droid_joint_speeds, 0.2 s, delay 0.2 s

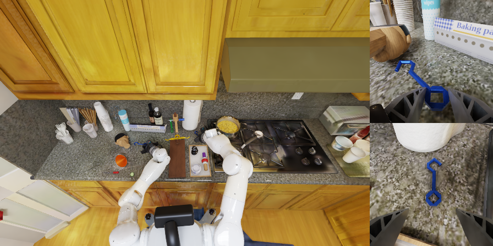R joints 25 -69 -61 -61 139 26 1, 697 -205 54, 57 13 -81, 22 -98 -1, 60. L joints 42 -75 -41 -69 -67 15 78, 680 250 37, 72 54 -43, 58 -81 -4, 28. Camera -87 -37 1111, 67 -4 -74, -6 -100 -1

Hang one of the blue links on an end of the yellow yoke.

[0.00, 0.00, 0.00, 0.00, 0.00, 0.00, 0.00, 0.24, 0.38, 0.71, 0.26, -0.77, 0.72, 0.06, -0.37, 1.00]
